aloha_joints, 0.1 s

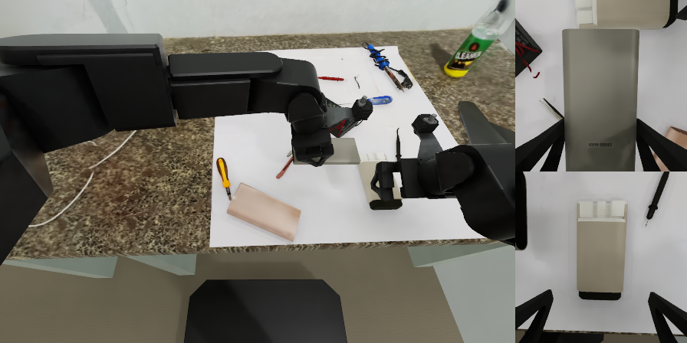R joints -29 56 63 -132 -49 -65 72, 423 -257 78, 33 1 -94, 3 -100 0, 99. L joints 69 -11 -92 86 68 -13 -62, 504 -97 85, 0 -34 -94, -100 0 0, 67. Torso joints 60. Base. Camera 219 26 486, 50 0 -87, 0 -100 0
[1.207, -0.193, -1.608, 1.504, 1.194, -0.226, -1.091, 0.67, -0.503, 0.981, 1.093, -2.301, -0.852, -1.141, 1.251, 0.99, 0.060, 0.000, 0.000, 0.000]

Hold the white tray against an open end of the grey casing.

[1.206, -0.194, -1.608, 1.504, 1.193, -0.226, -1.091, 0.51, -0.505, 0.981, 1.096, -2.299, -0.855, -1.141, 1.249, 0.99, 0.060, 0.000, 0.000, 0.000]
